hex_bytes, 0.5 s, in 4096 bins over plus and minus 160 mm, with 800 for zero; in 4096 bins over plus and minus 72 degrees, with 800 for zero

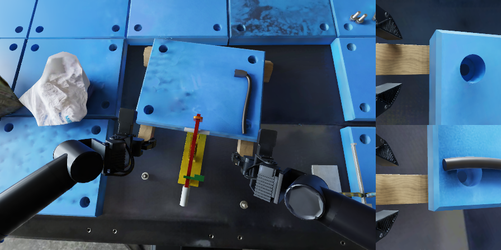R 199 750 61, 5 95 31, 98 0 -18, 72. L -207 756 132, 6 94 33, 99 -1 -17, 71. Camera 764, -4 97 24, 100 4 0

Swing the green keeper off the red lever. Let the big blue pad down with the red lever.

74966B3408EF7FC5294C96469BB3B16C18487C24DC
